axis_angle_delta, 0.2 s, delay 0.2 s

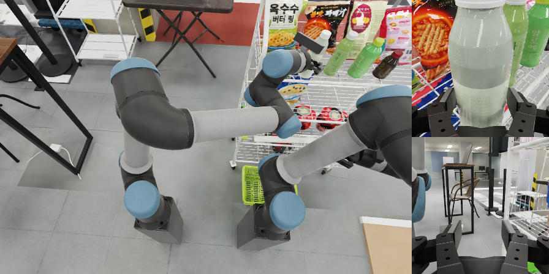R 281 -468 -114, 31 95 -1, 95 -31 0, 46. L 505 -326 128, 63 -63 -45, -71 -71 0, 57. Camera -190 17 701, 50 3 -86, 8 -100 0

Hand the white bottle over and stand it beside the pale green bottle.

right position: 0.0 0.0 0.0; gripper: 4.6
left position: 3.5 -1.3 -0.2; rotation: -0.72 -0.69 0.11 2.8; gripper: 1.8
